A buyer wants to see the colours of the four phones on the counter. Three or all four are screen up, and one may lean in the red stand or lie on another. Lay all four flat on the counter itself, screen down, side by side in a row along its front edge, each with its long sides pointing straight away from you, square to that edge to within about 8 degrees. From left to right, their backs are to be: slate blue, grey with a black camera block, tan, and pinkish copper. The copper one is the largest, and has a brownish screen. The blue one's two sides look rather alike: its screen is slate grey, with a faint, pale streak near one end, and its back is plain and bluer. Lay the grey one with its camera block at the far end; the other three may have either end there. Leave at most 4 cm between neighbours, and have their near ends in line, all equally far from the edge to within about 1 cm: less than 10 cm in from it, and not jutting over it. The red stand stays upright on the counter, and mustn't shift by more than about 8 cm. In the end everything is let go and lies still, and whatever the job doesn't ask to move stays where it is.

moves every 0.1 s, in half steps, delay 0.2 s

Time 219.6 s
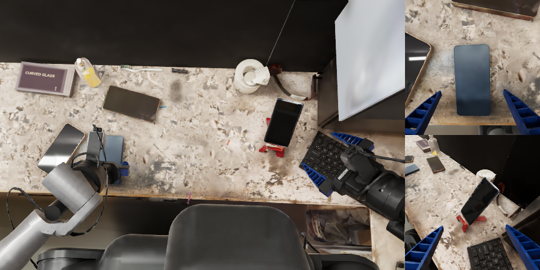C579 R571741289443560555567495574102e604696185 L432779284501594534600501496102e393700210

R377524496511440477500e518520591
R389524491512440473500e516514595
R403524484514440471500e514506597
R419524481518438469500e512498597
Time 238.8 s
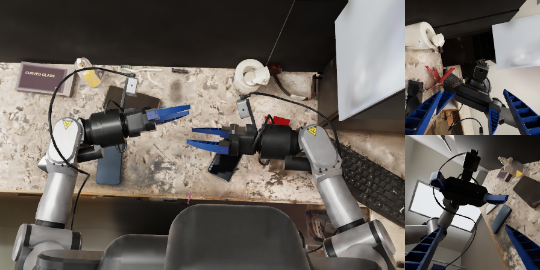C579 R492741294400509505510585552101e586716234 L493732311597503523506401487102e417719232

R506592435587418456500e491466579
R538598460587414456500e491460579
R567596486581412457500e491454575
R589582516575412457500e490452569
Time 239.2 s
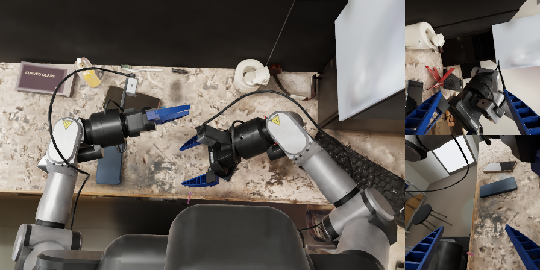C579 R489760278419549469487535593101e584710249 L493732311597503523506401487102e417719232

R601566546567416458500e490452561
R600546562560424460500e489454553
R593526570550434463500e493458545
R580510567538446468500e492464535
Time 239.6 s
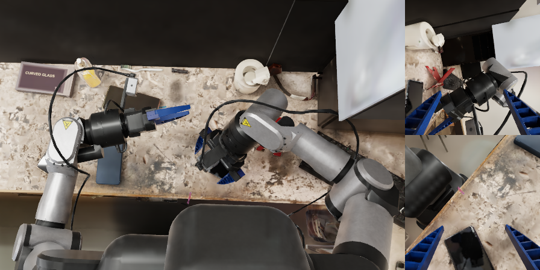C579 R508777283462587469435499576101e582701262 L493732311597503523506401487102e417719232

R560500556527460476500e494472526
R536498536515478485500e497482516
R517498515506492494500e498492506
R506500504
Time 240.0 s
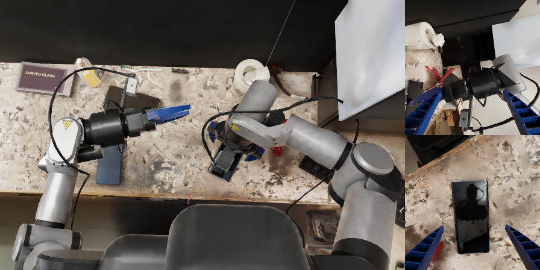C579 R522780295489598484412499548101e580695268 L493732311597503523506401487102e417719232

R504500502
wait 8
R500508500500500500492
R500516500500500500492
R498520496500500500495
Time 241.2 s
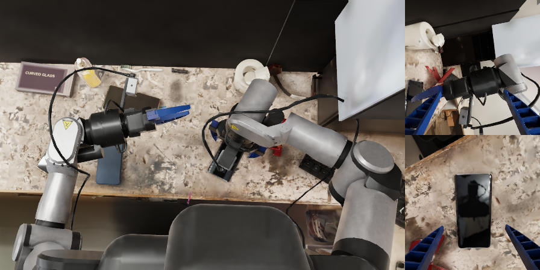C579 R523780296492598485411500546100e580694269 L493732311597503523506401487102e417719232

R496520494e497480514
R496518496e497474518
R506512506
R500512500
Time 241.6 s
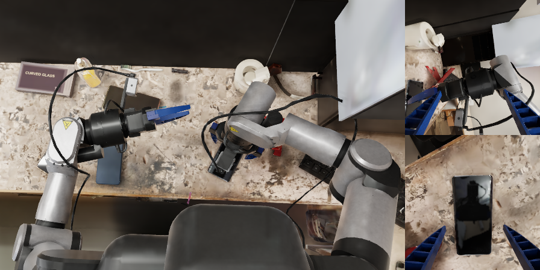C579 R523783296491598485411499546094e580693270 L493732311597503523506401487102e417719232

R498512498
R496512496e497488510
R496510496e497484512
R502508502
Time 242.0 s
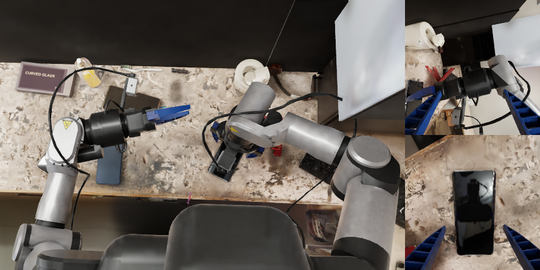C579 R523785296492598485411500546094e579692271 L493732311597503523506401487102e417719232

R500508500
R498508498
R496510496
R496510496
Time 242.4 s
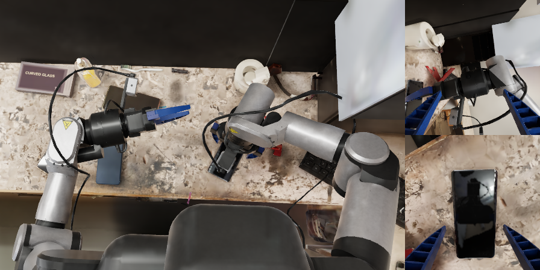C579 R524787296492599485411500546094e579690272 L493732311597503523506401487102e417719232

R498506496e497490508
R496506496e497488508
R500506502
R498508500
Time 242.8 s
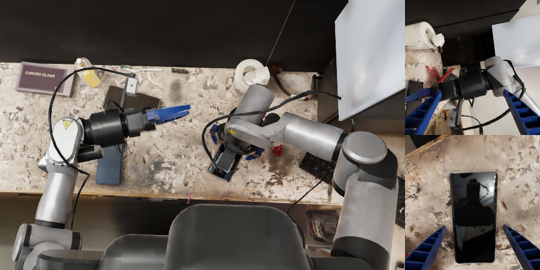C579 R523788296492598485411500546094e578690273 L493732311597503523506401487102e417719232

R496510498
R496508496
R498506494
R496502496
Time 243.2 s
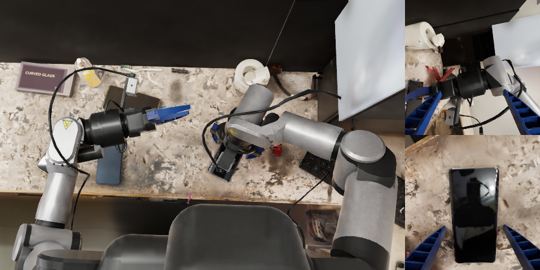C579 R524790296492599485411500546094e577690273 L493732311597503523506401487102e417719232

R496502496
R496502496
R496502498
hold
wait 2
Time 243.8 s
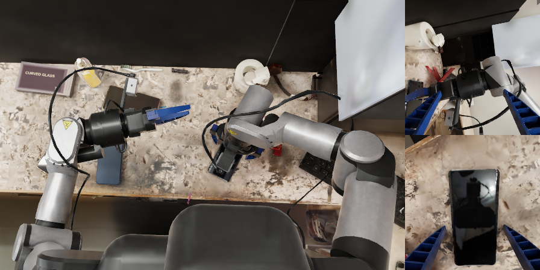C579 R523790296492599485411500546094e577690273 L493732311597503523506401487102e417719232

hold
R500500498500500500460
R500500498500500500460
R500500498500500500474
R500500500500500500481
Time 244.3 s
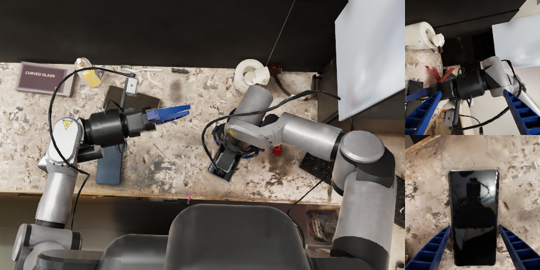C579 R523790296492599485411500546076e577690273 L493732311597503523506401487102e417719232

R500500500500500500481
R500500500500500500481
R500488500
R500476500
R500472502
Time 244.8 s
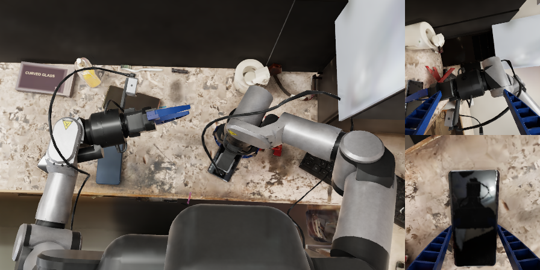C579 R523790296492599485411500546073e577690273 L493732311597503523506401487102e417719232

R498470504
R500470504
R500468504
R500468504e507468514
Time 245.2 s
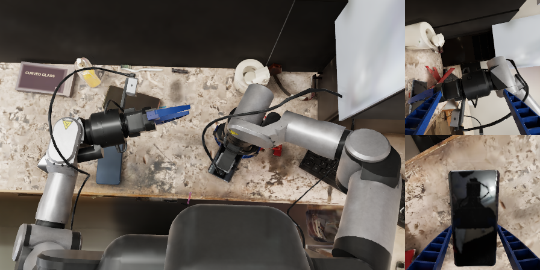C579 R523785295492598485411500546073e579687274 L493732311597503523506401487102e417719232

R498468502e505466516
R500468506
R500472504
R500484504
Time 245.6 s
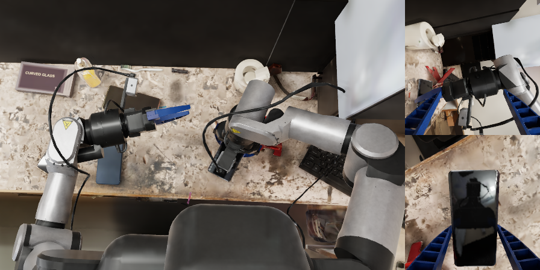C579 R523779295492598485411500546073e581683276 L493732311597503523506401487102e417719232

R500492504
R500496502
R500496502
R498496502
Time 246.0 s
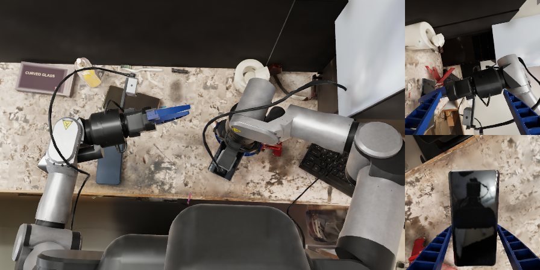C579 R523777296492599485411500546073e581681276 L493732311597503523506401487102e417719232

R498496502
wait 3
R493502490496506502490e502504498
R476504465485522509490e505518490
R452506435467542518490e509538477
R426502412451562525490e512556465
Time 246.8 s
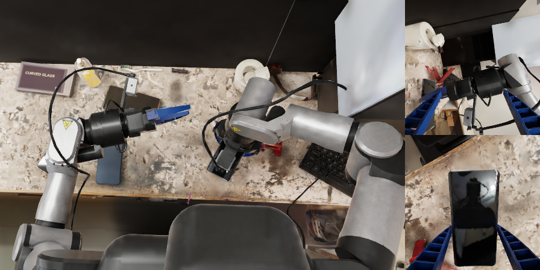C579 R522776294490598483413500550073e582682276 L493732311597503523506401487102e417719232

R410490405438580528490e513566453
R400470412424590529490e516572441
R402450434414596529490e516576429
R412434467406600530490e517574419
